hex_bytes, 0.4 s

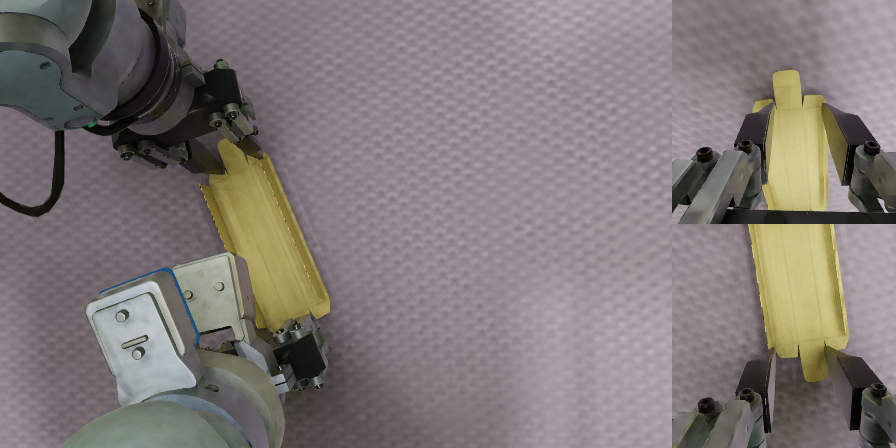R -223 690 0, -9 96 27, 95 0 30, 33. L -263 690 127, 5 99 -15, 95 0 30, 31. Camera 707, -26 96 11, 97 26 0

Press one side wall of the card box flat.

8118618078677F86ACD0E7F77BC7FF7CC80669ED43
